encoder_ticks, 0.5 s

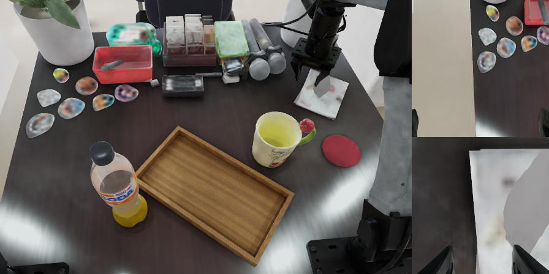R joints 0 132 107 -67 4 34, 435 -328 33, -4 -8 -100, -56 -82 9, 47. L joints 13 77 98 -84 6 10, 272 357 311, 46 0 -89, 2 -100 1, 98. Camera -82 8 562, 55 -9 -83, -9 -99 4
2043,3548,3264,1283,2098,2432,47,2196,2921,3158,1091,2113,2167,98

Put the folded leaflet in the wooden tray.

2043,3581,3271,1282,2102,2432,48,2196,2921,3158,1091,2113,2167,98
